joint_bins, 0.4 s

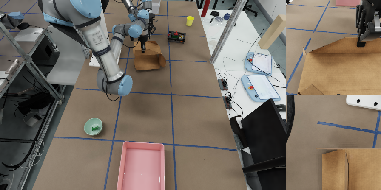R joints 29 -55 116 -108 112 -119, 350 -113 186, -2 4 -100, -15 99 4, 4. L joints -32 -115 -101 -145 -114 -6, 397 48 199, 11 -70 -70, -99 -16 0, 0. Camera 413 -1115 1010, -4 57 -82, 100 6 0

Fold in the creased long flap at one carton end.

128 128 128 128 128 128 0 140 132 132 120 140 128 0
